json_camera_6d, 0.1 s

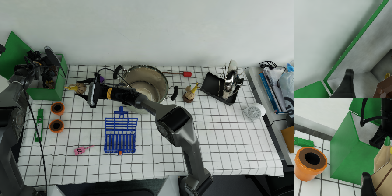R -286 -42 793, -97 -15 17, 15 -99 -3, 46. L -480 -160 878, -22 -30 93, 44 82 37, 74. Camera 864, 16 -45 -88
{"right": {"position": [-0.286, -0.042, 0.793], "rotation": [-0.174, 0.002, -0.985, 0.146, -0.989, -0.027], "gripper": 0.046}, "left": {"position": [-0.480, -0.160, 0.878], "rotation": [0.869, -0.493, 0.052, 0.442, 0.818, 0.369], "gripper": 0.074}}

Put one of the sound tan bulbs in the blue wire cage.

{"right": {"position": [-0.286, -0.043, 0.794], "rotation": [-0.178, -0.001, -0.984, 0.148, -0.989, -0.026], "gripper": 0.000}, "left": {"position": [-0.479, -0.152, 0.888], "rotation": [0.863, -0.501, 0.058, 0.454, 0.822, 0.343], "gripper": 0.076}}
